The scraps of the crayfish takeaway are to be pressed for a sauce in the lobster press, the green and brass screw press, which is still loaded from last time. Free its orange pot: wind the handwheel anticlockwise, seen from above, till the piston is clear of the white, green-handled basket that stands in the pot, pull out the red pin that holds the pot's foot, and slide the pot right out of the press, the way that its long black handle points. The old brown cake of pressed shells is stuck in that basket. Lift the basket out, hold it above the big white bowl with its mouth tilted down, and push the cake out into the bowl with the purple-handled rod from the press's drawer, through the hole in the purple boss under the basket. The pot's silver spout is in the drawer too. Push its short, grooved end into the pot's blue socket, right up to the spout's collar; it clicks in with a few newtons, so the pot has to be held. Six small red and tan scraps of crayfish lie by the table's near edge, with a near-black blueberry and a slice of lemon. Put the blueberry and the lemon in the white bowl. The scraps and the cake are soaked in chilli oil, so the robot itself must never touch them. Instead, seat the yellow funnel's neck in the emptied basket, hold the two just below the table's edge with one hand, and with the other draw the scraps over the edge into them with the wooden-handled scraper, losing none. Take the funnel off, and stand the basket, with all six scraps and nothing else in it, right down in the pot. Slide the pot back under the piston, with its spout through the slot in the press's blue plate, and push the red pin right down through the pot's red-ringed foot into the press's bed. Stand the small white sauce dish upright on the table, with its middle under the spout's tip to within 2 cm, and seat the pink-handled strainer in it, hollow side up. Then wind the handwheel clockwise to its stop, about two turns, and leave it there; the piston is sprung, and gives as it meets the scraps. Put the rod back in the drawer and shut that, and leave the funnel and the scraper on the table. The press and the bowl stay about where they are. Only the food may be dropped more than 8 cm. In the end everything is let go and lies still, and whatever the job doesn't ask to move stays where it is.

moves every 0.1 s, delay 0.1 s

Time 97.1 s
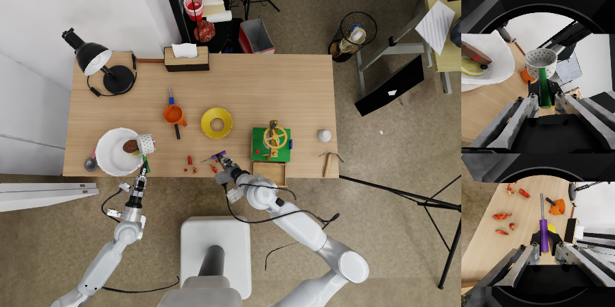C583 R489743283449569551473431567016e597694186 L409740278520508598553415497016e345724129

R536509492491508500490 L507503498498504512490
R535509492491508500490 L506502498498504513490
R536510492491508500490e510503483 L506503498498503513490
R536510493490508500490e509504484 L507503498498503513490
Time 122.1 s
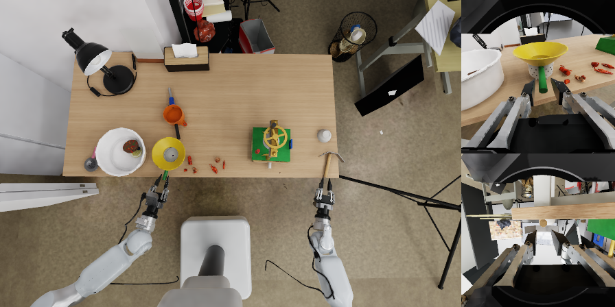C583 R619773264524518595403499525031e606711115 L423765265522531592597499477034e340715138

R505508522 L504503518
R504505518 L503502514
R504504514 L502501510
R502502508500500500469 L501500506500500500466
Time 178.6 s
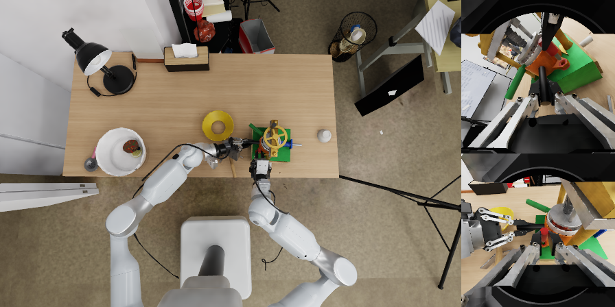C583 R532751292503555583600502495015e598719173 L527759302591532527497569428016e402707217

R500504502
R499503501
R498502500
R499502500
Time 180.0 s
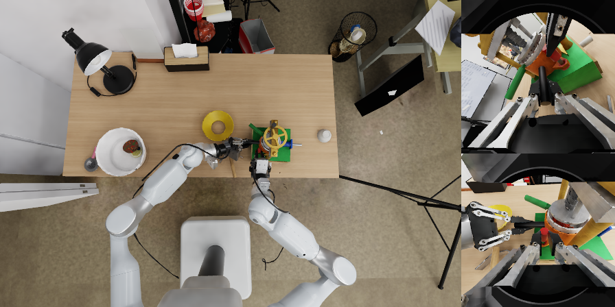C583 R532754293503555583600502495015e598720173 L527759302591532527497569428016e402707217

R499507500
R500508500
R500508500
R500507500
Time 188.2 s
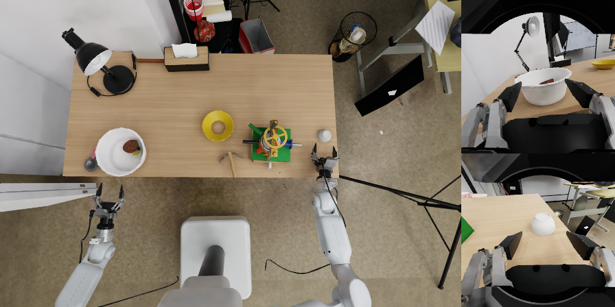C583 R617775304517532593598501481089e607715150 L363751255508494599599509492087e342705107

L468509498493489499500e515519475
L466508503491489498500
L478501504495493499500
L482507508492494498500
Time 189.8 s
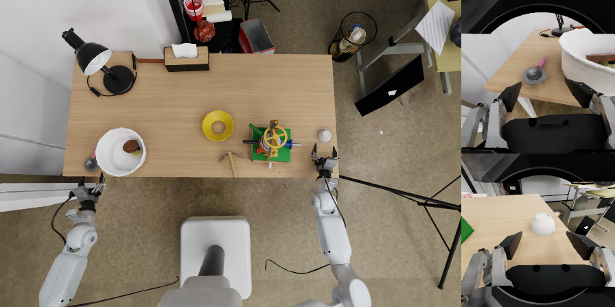C583 R617775304517532593598501481089e607715150 L334767267480546587597499522087e338698118

L493505504496498499500
L493504505496498499500
L493504504496498499500
L493503503497499499500
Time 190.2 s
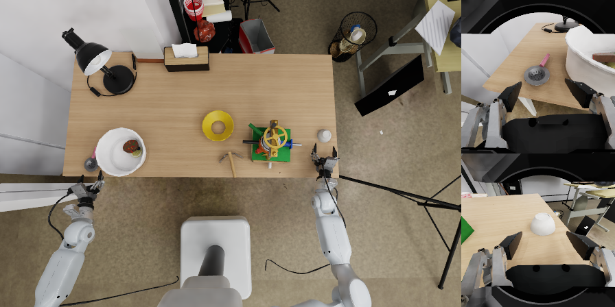C583 R617775304517532593598501481089e607715150 L332769268479551583597498525087e336695122

L496502501
L497502500
hold
hold
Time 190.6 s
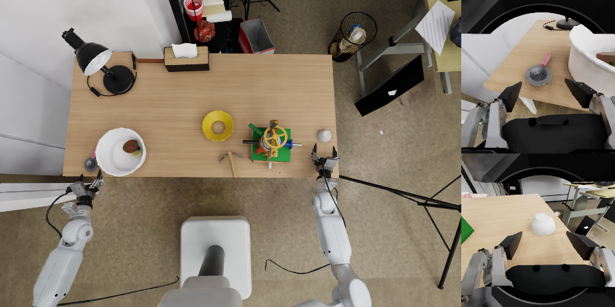C583 R617775304517532593598501481089e607715150 L332770269479552583597498525087e336695123

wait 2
Le502513495
Le506527490
Le508534488
Le510536489
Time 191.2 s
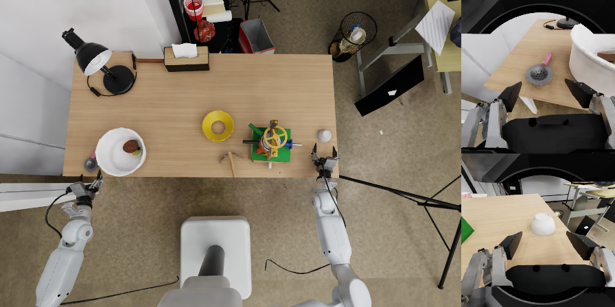C583 R617775304517532593598501481089e607715150 L331770269479552583597498525087e338702120

Le512539490
L502500501e515543491
L502500502e517546492
L503500502e520547494
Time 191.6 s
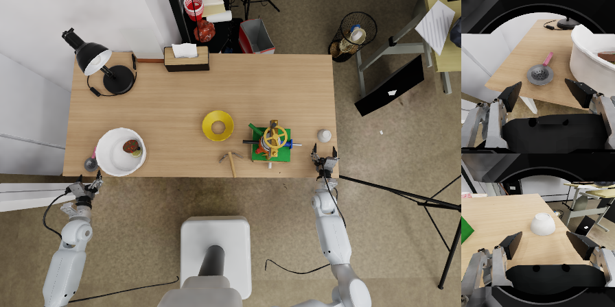C583 R617775304517532593598501481089e607715150 L331770268479552583597498525087e342713117

L502500502e522547496
Le521541498
hold
hold
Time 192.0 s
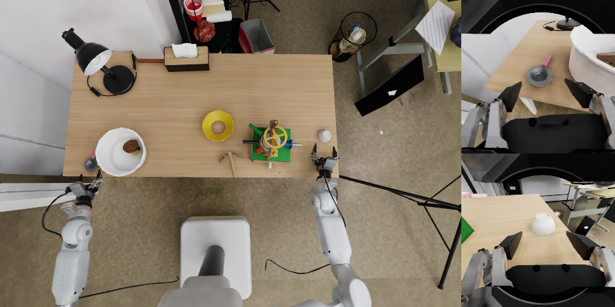C583 R617775304517532593598501481089e607715150 L331769269479552583597498525087e346723116

L501502499
L501502499
hold
hold
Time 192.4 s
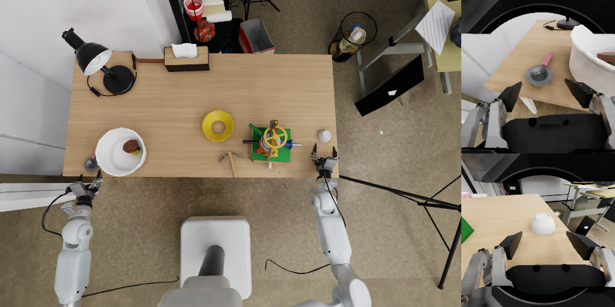C583 R617775304517532593598501481089e607715151 L331770269479552583597498526087e348726116

hold
R503504513 L494505507
R505507526 L488510514
R506506530 L486514518e489487521
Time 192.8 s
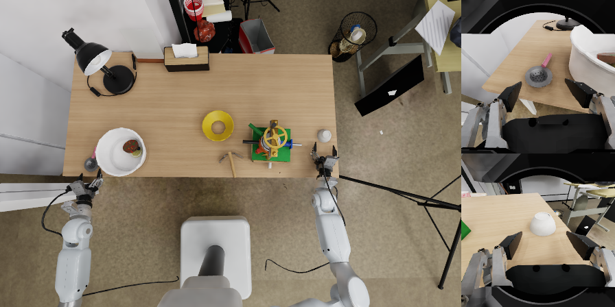C583 R617777308517532593598502482089e605718154 L330771272480552583597498525087e347726118

R508505525 L490515519e489487523
R507505519 L492513515
R505504515 L494512511
R503501509500500500466 L496506506499500501474
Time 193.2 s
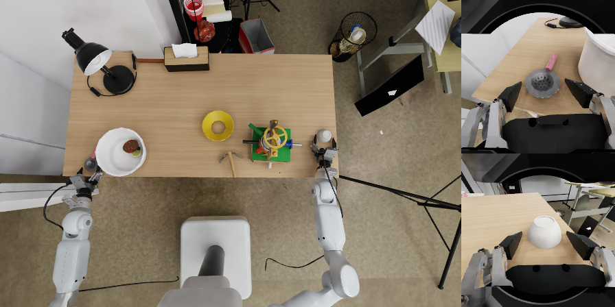C583 R619779316517532593598502481089e601723161 L327775278480552583597498525087e345723125

R502499504500500500466 L498503502499500500474e498497503
R500499501500499500475 L499502500500500500481
R499499501500499500487 L499502499500500500490
R499499500500500499487 L499502499500500500490
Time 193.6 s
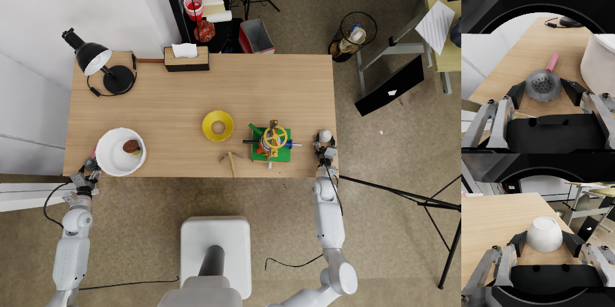C583 R620779317517532593598502482070e600723162 L327776279480552583597498525072e344723126

R499499500500500499487 L499502499500500500490
R499489501 L498492502
R500479500 L497481505
R501471501 L497472509
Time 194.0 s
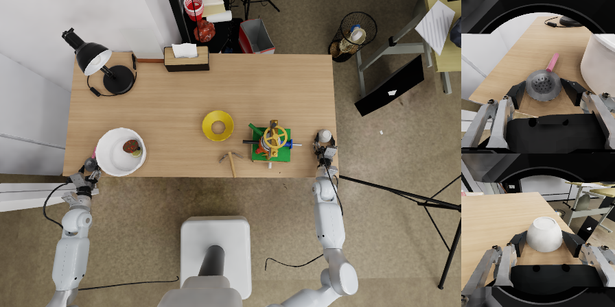C583 R620777317517533593598501482070e601722162 L326774279480553582597498525071e343721127

R500470501 L499469511e490479508
R499481501 L500481507e492482505
R500491501 L501492503
R500498501 L503500500
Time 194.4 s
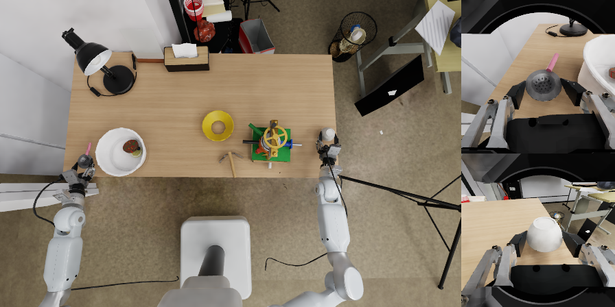C583 R620770317517532593598501482070e603719160 L325766282479553583597498525071e341717129

L502499500
R500498500 L502499500
L501498501
L501498501
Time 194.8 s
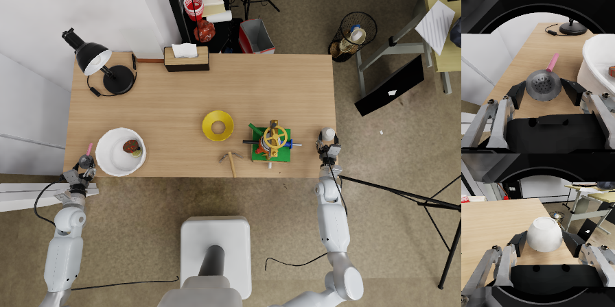C583 R620770317517532593598501482070e603719160 L326767281480553583597498525071e341717129

hold
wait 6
R494498488503498498490 L500489511500503500490
R488495475506496495490 L500479521500506500490
R484498468506494493490 L496471527500506501490
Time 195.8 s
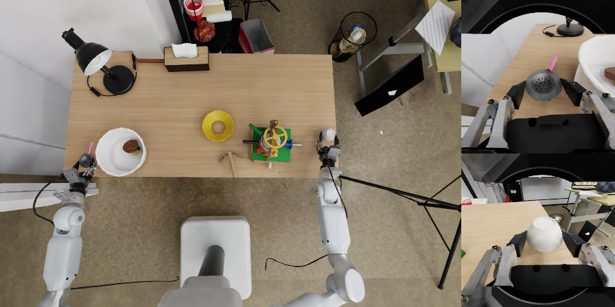C583 R619767313516526595599499483070e605717157 L327762286484552584598498520071e341715131

R486501479503495496490 L496483517500503501490e494483516
R486502478503496496490 L500485515500504500490e494482514
R483496472506495494490 L504486517499507500490
R481500466505494493490 L505480521500508500490
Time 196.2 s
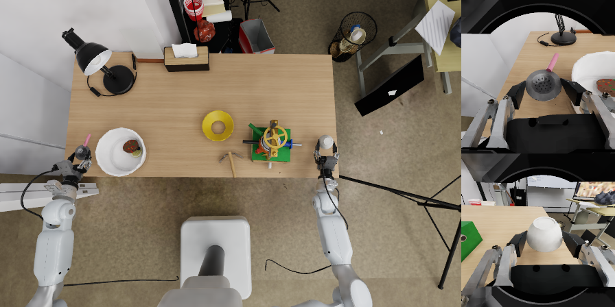C583 R614764303512517598599492489070e608712148 L328755293491552585599498512071e339711138

R480502466505494493490 L512483517500508500490
R481500466506494493490 L520490512500509500490e498490511
R481501466506494494490 L525493509500510500490e497488509
R482500467505495494490 L527497504499510501490
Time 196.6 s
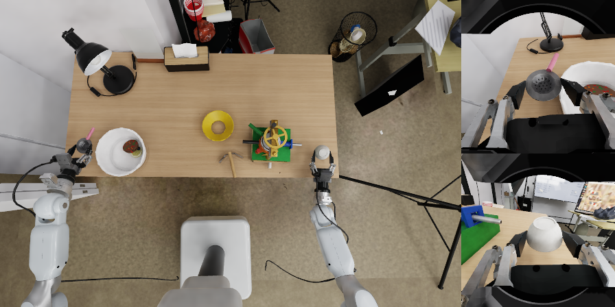C583 R607761290505506600598483496070e611706142 L336749299502552585600498499071e339710143

R482500468505495494490 L532500502499511500490
R482499467506494493490e502492487 L538502500499511500490
R489503479503496496490e501498490 L524502500500507500490
R497504492500500484490 L526502500500507500490e498493503
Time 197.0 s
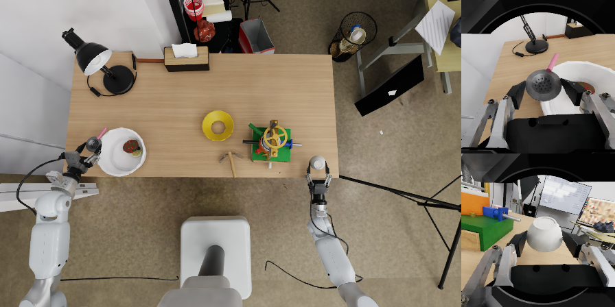C583 R601761279499498600597475501070e611702138 L348748299513552584599498485071e339708145

R499500499500501470490 L531502500500509500490e499493505
R500500500500501466490 L539501499499512500490
R501500500500501479490 L525501500499508500490
R502500500500501478490 L525501500500507500490
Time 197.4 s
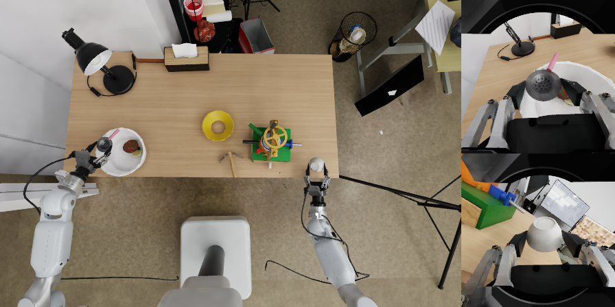C583 R601760279500498600580440499070e612702137 L360748299524552582596498473071e339707147

R500501500500501469490 L532502499500509500490
R502500500500502465490 L540502500500512500490
R502500500500501478490 L526501500500508500490e500497508
R501500500500501478490 L524500500500507499490e500496508
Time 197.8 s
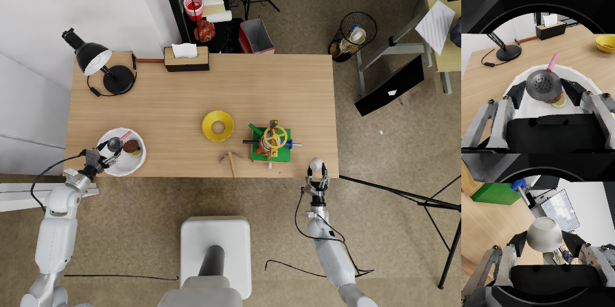C583 R602760279500498600549413498070e612701138 L372749299534552578592498461071e340709150

R501501500500501469490 L529501500499509500490
R501500500500501465490 L537502501500511500490
R502500500500501479490 L523502501500506500490
R501500501500501479490e499504498 L522502500500506500490
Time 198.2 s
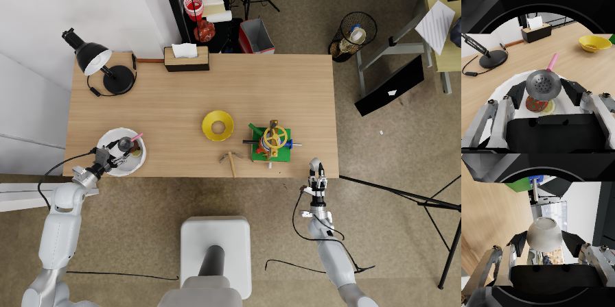C583 R602759279501498600511401498070e612701138 L384749299543552574587498450071e341709154

R500501500500501469490e499504498 L531501500499509500490
R502502500500502465490 L539501500499512500490e505501518
R502502500500502478490 L523501501500507500490e502497512
R502501500500501479490 L521501501500507500490
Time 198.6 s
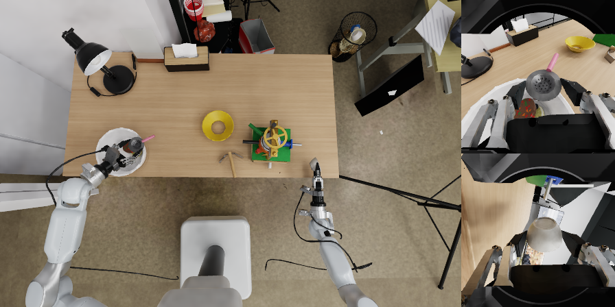C583 R602759279502497600470405498070e612701137 L396748299552552568580499440071e342711159

R500501500500501469490 L529503500499509500490
R502501500500502465490 L537501501500511500490
R502501500500501479490 L523501501500507500490
R502500500500501479490 L522501501500506500490
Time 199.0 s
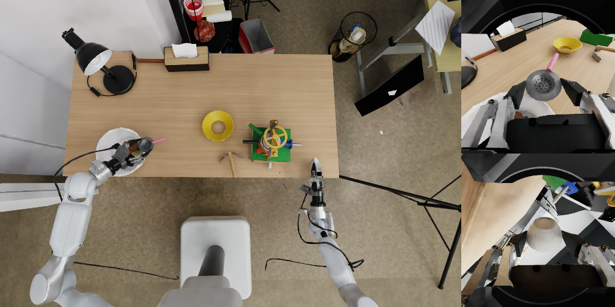C583 R602758279501496600435424498070e612700138 L408749298560552560571498430071e345712165

R502500500500502469490 L529502500500509500490
R502500500500502465490 L539501500500511500490
R500500500500501479490 L523501501499507500490e505496515
R501499500500501479490 L522500501499507500490e506495516
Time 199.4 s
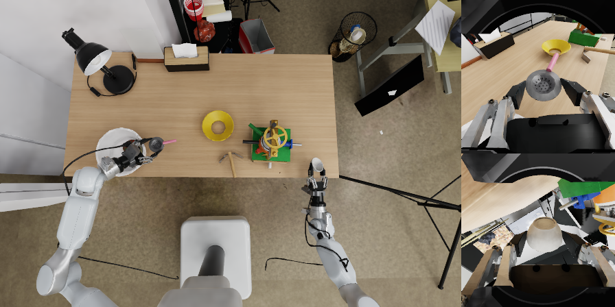C583 R602758279502496600410455500070e612700138 L420749298567552553562498422071e348713171

R500499501500501469490 L527502501500509500490
R502499501501502465490e499505496 L538502500500511500490
R502500500501502479490 L523503501499507500490
R501505496505501494490 L522500502500507500490
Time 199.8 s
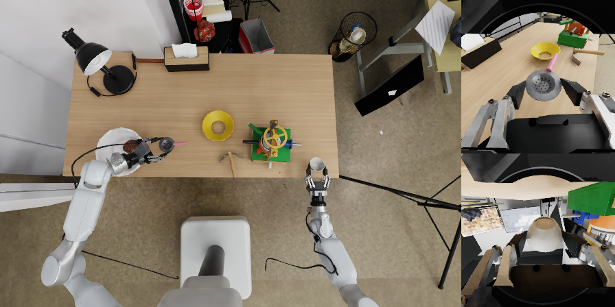C583 R601757279501495600400495501070e611704136 L432749298574552544552498415071e352713178

R501507493509500499490 L527502501500508500490
R506513488510502500490 L538501500500511500490
R510508492507503499490e482547476 L523502500499507500490
R508507492509502499490e473553477 L521504499499507500490
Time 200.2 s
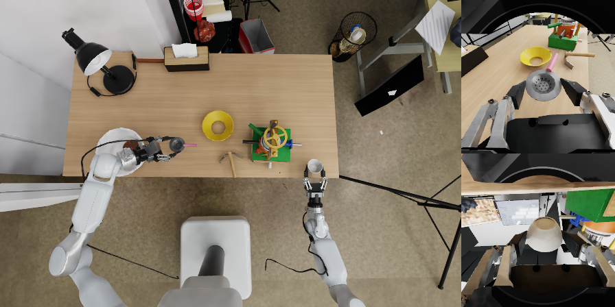C583 R600761276500484599400497500070e604722129 L443749297578552534541498409071e358714186

R506506490512501499490 L527509495500510501490
R508512489510503500490 L529508494500510500490
R510513493507503500490e460550491 L519515487499509500490
R507514496505502500490e461543498 L511523481499509501490
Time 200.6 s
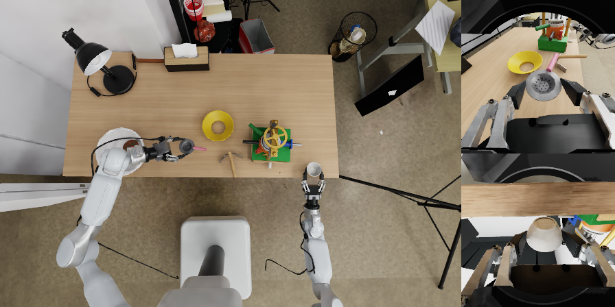C583 R600764273499470595400499499070e592741123 L453752294582551524528499404071e362714190

R507513498503502500490 L509522482499507501490
R507507500 L504523480499506500490
R504504501e482516502 L501525477500507500490
R501505501e478519500 L499529475499507501490
